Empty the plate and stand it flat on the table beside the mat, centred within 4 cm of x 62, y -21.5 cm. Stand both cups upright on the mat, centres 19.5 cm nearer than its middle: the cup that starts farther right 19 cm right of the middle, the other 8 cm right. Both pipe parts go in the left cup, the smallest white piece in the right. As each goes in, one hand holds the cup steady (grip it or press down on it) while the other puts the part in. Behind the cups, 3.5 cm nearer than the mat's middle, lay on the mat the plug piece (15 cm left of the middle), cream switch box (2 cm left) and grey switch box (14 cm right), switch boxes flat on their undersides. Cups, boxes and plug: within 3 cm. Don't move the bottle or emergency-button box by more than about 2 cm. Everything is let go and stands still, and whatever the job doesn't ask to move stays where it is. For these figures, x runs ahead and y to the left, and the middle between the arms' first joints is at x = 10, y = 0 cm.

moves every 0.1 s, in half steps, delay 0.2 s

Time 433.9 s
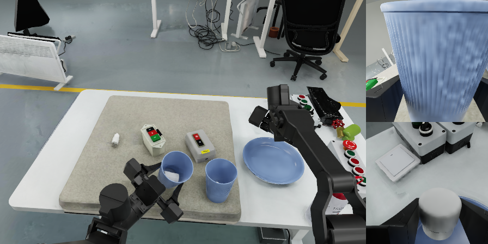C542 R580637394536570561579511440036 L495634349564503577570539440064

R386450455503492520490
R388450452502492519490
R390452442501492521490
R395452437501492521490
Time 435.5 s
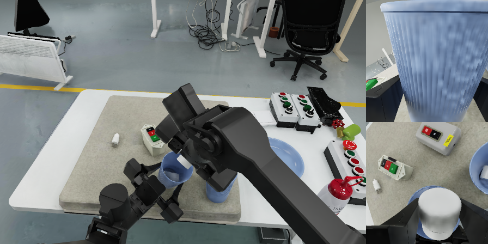C542 R502612342486583554574545450036 L495634349564503577570539440064

hold
hold
hold
hold
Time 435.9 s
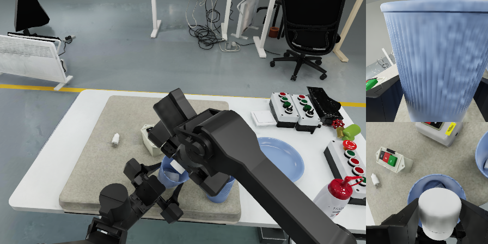C542 R501613341486583553574545449036 L495634349564503577570539440064

R497512505496500498490
R493526510495500497490
R488544514491500495490
R486554518490500493490
R487548516492500494490
R489540512493500496490
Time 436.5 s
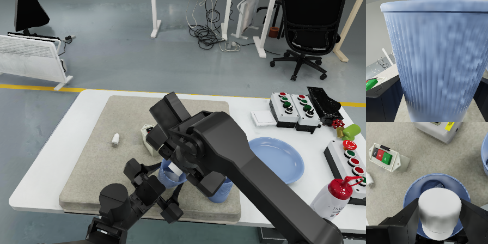C542 R499620344488586549575540447036 L495634349564503577570539440064

R493528510
R495520506496500498490
R496512503
R499506502
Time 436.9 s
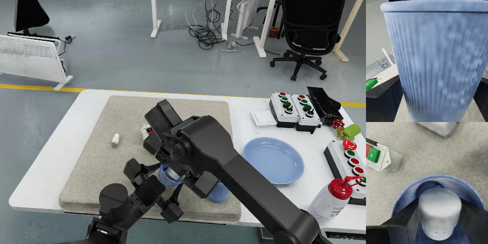C542 R497626346490588546576537446036 L495634349564503577570539440064

hold
hold
hold
R498500499500500500514
R498500499500500500509
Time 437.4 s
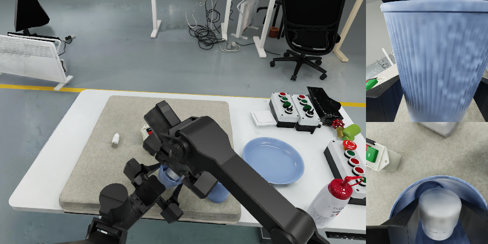C542 R497627346490588546576536446036 L495634349564503577570539440064

R500500500500500500505
hold
hold
hold
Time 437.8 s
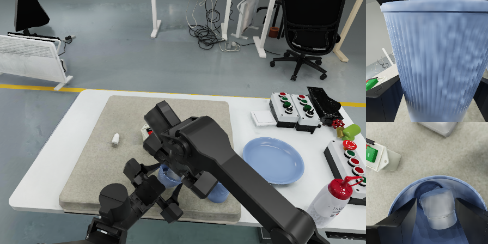C542 R497627346491589546576536446043 L495634349564503577570539440064

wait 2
R503484495502500501500
R507468490505500503500
R512450486510500507500
R516440481512500508500
R514448482508500506500
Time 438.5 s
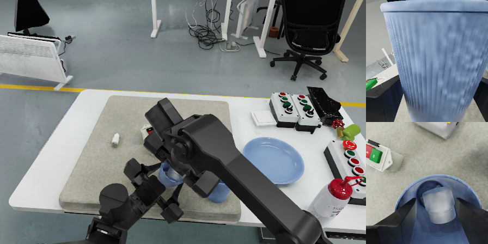C542 R498621344489587549575539447043 L495634349564503577570539440064

R512458486506500505500
R506482492
R504494497
hold
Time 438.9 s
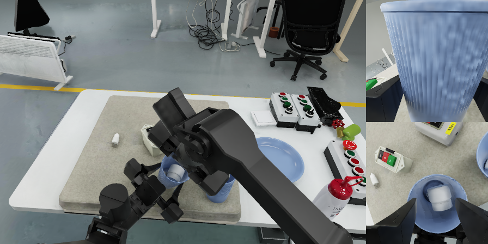C542 R501612342485584553573545449043 L495634349564503577570539440064

hold
hold
R528494507504488493540 L508506497488494489490
R558486514505476485540 L513510496475488478490
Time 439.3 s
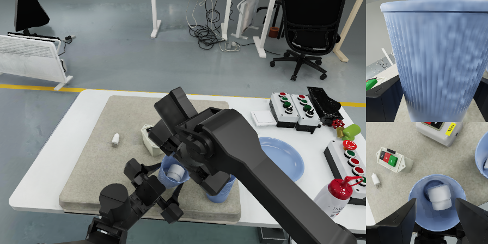C542 R501612342485584553573545449043 L495634349564503577570539440064

R598476514512462477527 L515520492462478465490
R618470511515452472505 L516524486457472458490
R629472503518448469500 L513526488467478468490
R630472497520446465500 L505524494482488482490
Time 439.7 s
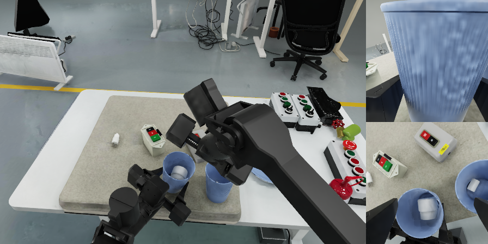C542 R518608345484582555589536471086 L499638347555510583583510444064

R628476482524446461500 L501520498494496495490
R625476474528444458500 L501516498
R600482472525454464500 L498508499
R574488473520464470500 L498504499
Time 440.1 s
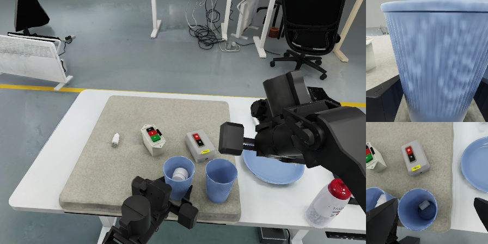C542 R545602342482577560598514512086 L499641346551512585586499449064

R535494484510482485500 L499504502
R513498496503494495500 L500504500
hold
hold
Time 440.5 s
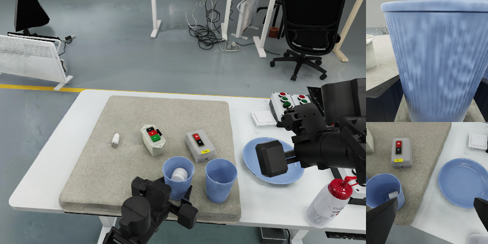C542 R554600339480574564596500529086 L499642347551512585586499449064

hold
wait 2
L500502500500500500524
L500502500500500500524
L498502499500500500517
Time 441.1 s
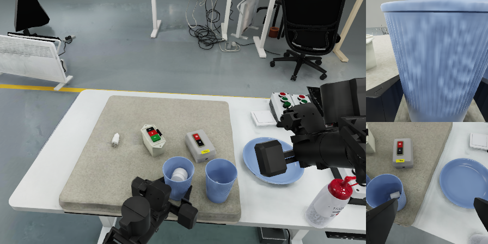C542 R554600339480574564596500529086 L499642346551512585586499449069

L500496500
hold
L499496502
hold
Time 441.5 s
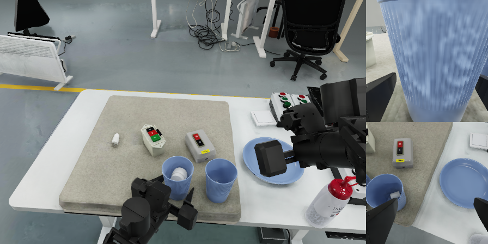C542 R554600339480574564596500529086 L499643346551513585586499449086

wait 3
L489492481
L478486460
L467482445497498501500
L462480442496498503500
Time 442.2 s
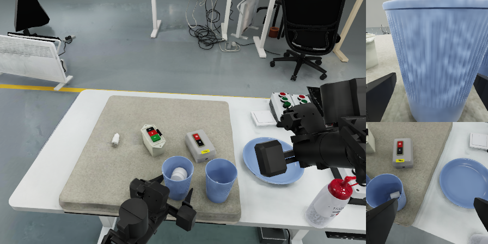C542 R554600339480574564596500529086 L497641343551512585586499449086

L470474462493498505500
L480468483488498505500
L484460492488496505500
L483456489488496505500
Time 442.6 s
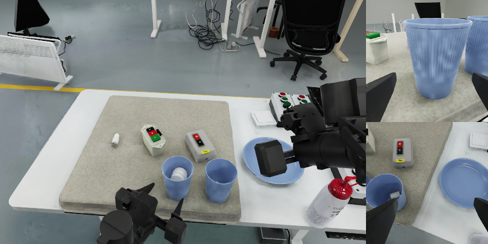C542 R554600339480574564596500529086 L491636335549518585587500450086

L480454486487496507500
L478456482487496507500
L475456478485496508500
L473456477483496507500
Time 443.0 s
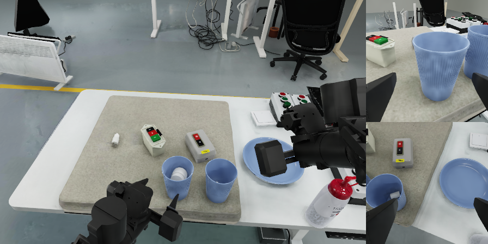C542 R554600339480574564596500529086 L487628332546528584588500452086

L472454475482496509500
L471454474481494511500
L473462477482494509500
L478470482486496506500
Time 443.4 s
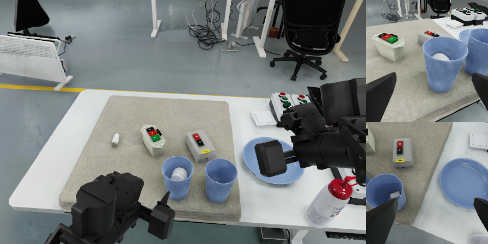C542 R554600339480574564596500529086 L482619327541541581589499455086

L489484490494498504500
L497496496
hold
hold
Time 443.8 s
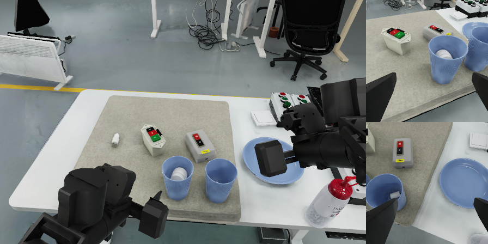C542 R554600339480574564596500529086 L479615325539547579590500456086

hold
hold
hold
hold
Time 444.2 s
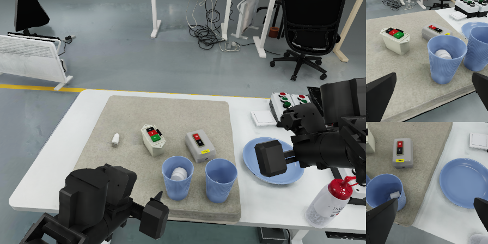C542 R554600339480574564596500529086 L479615325539547579590500456086

hold
hold
hold
hold
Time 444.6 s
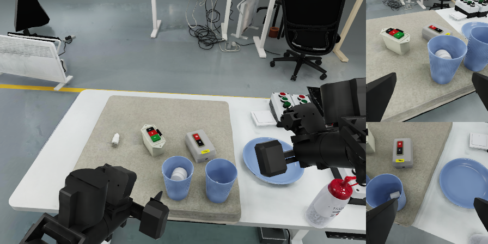C542 R554600339480574564596500529086 L479615325539547579590500457086

hold
hold
hold
hold
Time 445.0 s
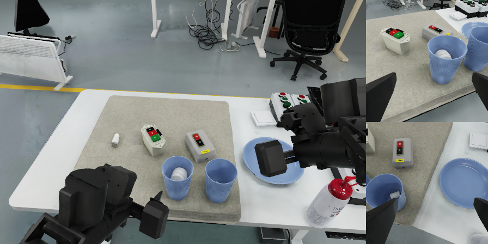C542 R554600339480574564596500529086 L479615325538547579590500457086

done
